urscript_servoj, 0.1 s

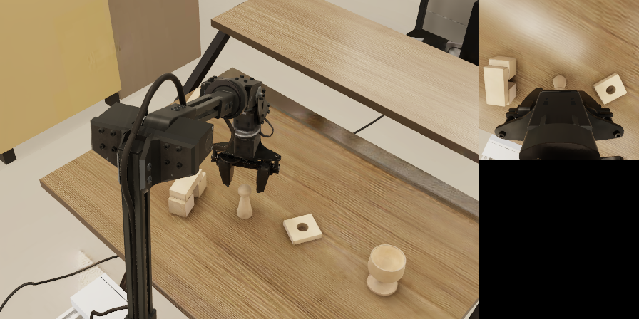R joints 23 11 14 2 64 -7, 300 123 73, 0 0 -100, 47 -88 0, 40. Camera -196 -328 722, 54 50 -67, 68 -73 0
servoj([0.3952, 0.1855, 0.2508, 0.0275, 1.1147, -0.1238])
rq_move(54)

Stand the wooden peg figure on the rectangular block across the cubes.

servoj([0.3955, 0.2268, 0.2720, 0.0296, 1.0702, -0.1258])
rq_move(61)
